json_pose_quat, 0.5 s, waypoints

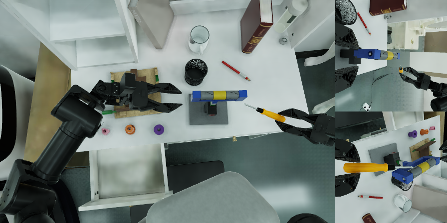R 301 -344 218, 45 54 -71, 87 -44 21, 21. L 400 -17 228, -7 -94 -33, -100 6 4, 35. Camera 201 41 1003, 20 -2 -98, -10 -99 0
{"right": {"position": [0.301, -0.344, 0.218], "rotation": [0.108, -0.766, -0.517, -0.366], "gripper": 0.021}, "left": {"position": [0.400, -0.017, 0.228], "rotation": [0.431, 0.567, -0.588, 0.383], "gripper": 0.035}}

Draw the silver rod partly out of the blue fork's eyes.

{"right": {"position": [0.321, -0.366, 0.226], "rotation": [0.052, -0.734, -0.569, -0.367], "gripper": 0.000}, "left": {"position": [0.409, -0.025, 0.234], "rotation": [0.425, 0.558, -0.597, 0.389]}}
